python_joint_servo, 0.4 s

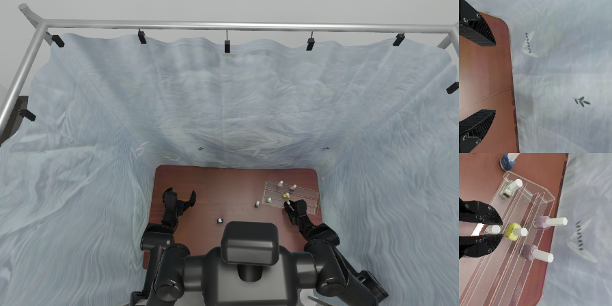R joints 31 -42 13 -109 -36 17 -11, 321 -282 72, 69 15 -71, 22 -98 1, 16. L joints 36 23 13 -135 24 39 -3, 377 288 226, 81 -15 -56, -18 -98 1, 105. Camera 28 54 1486, 40 -1 -92, -3 -100 0
right.servo_j([0.542, -0.733, 0.229, -1.907, -0.620, 0.291, -0.201])
right.gripper.move(0.016)
left.servo_j([0.625, 0.395, 0.222, -2.355, 0.415, 0.681, -0.059])
left.gripper.move(0.105)

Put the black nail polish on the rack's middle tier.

right.servo_j([0.545, -0.735, 0.226, -1.914, -0.623, 0.294, -0.203])
right.gripper.move(0.037)
